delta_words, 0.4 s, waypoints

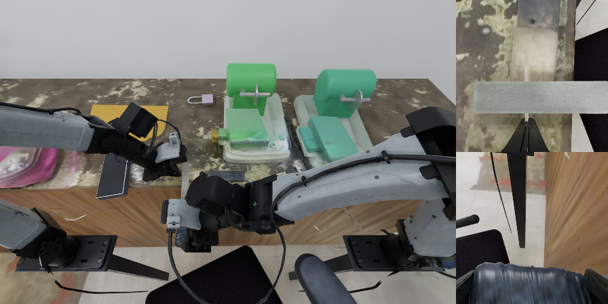R -110 493 127, -73 68 -3, -9 -5 99, 77. L -152 511 290, 58 82 2, 11 -6 -99, 1. Camera 535, 0 81 58, 100 0 0

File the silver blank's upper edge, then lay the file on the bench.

R right 6 up 13 near 35 cw 2 tipleft 2 close 16 L left 3 down 4 near 4 tipnear 1 tipleft 1 close 1
